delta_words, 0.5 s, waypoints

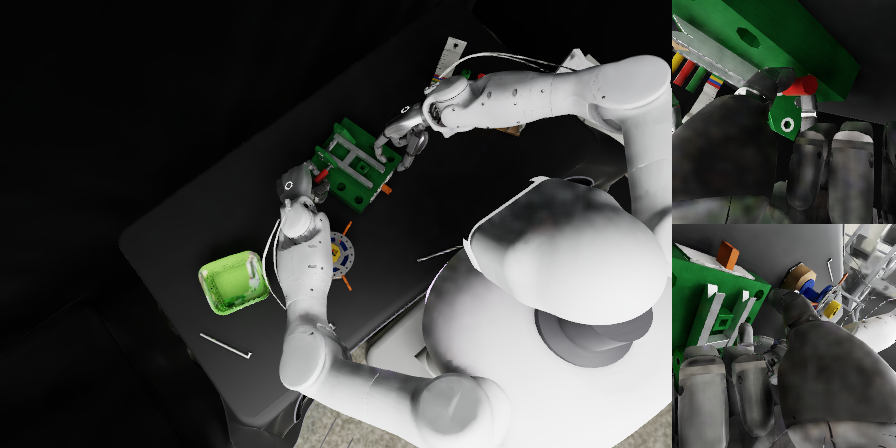R 131 1073 368, -12 81 -57, 76 -30 -57, 35, tips -45 -74 197, -42 -118 197, -22 -78 94, -2 -80 88, 17 -86 79. L -49 1148 357, 35 87 34, -69 -1 72, 13, tips -48 85 188, -48 108 189, -27 82 91, -7 83 86, 12 89 76. Camera 1208, -1 98 20, 100 1 0

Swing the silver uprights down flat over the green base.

R right 0 tipaway 1 tipleft 1 open 3t500500500i500501500 L right 6 away 6 cw 1 close 13t500500500i500500500
